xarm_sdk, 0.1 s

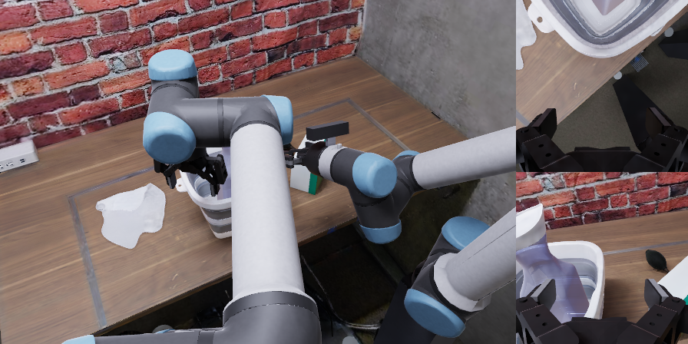R 363 -20 278, 89 7 -44, -1 -99 -16, 85. L 332 240 305, 0 -1 -100, -68 -73 1, 85. Camera -275 408 958, 63 -33 -70, -47 -88 -1
right.set_servo_cartesian([363.2, -20.1, 278.3, -160.0, -61.9, -18.2])
right.set_gripper_position(850)
left.set_servo_cartesian([332.4, 240.0, 305.2, 179.4, -0.2, -42.7])
left.set_gripper_position(849)

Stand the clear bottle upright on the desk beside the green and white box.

right.set_servo_cartesian([374.7, 21.3, 268.1, -159.7, -73.7, -11.9])
left.set_servo_cartesian([332.3, 240.0, 305.1, 179.4, -0.2, -42.7])
